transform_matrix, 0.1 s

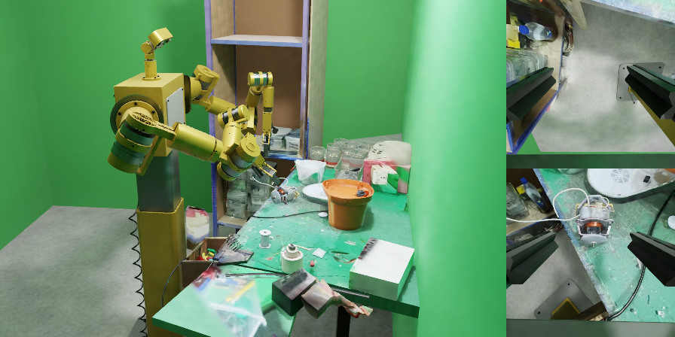R 387 119 112, 44 44 -79, 71 -70 0, 91. L 344 486 100, -2 1 -100, -2 -100 -1, 91. Camera 508 -1777 859, -10 93 -34, 99 10 0
right matrix: 0.551 0.712 0.435 0.387 0.561 -0.702 0.439 0.119 0.618 0.002 -0.786 0.112; gripper: 0.091
left matrix: 1.000 -0.018 -0.017 0.344 -0.017 -1.000 0.015 0.486 -0.017 -0.014 -1.000 0.100; gripper: 0.091

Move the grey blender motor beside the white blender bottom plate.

done
